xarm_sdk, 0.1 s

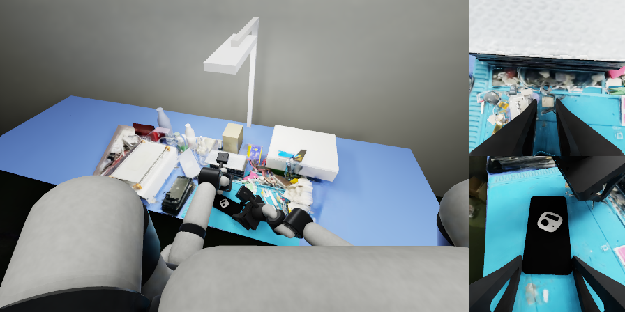R 410 49 13, 38 69 -61, 87 -49 -1, 61. L 541 113 14, 55 -11 -83, -20 -98 -1, 23. Base. Camera 63 60 667, 69 1 -72, 0 -100 -1
right.set_servo_cartesian([409.8, 49.2, 13.3, -179.0, -52.4, 59.9])
right.set_gripper_position(579)
left.set_servo_cartesian([540.7, 113.0, 14.0, -179.4, -34.2, -12.1])
left.set_gripper_position(216)
base.move(0.0, 0.0, 0.0)

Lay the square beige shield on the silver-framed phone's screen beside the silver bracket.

right.set_servo_cartesian([409.7, 49.3, 13.3, -179.0, -52.5, 60.0])
right.set_gripper_position(542)
left.set_servo_cartesian([540.2, 110.7, 12.9, -179.8, -34.2, -11.9])
left.set_gripper_position(219)
base.move(-0.2, 0.0, 0.0)
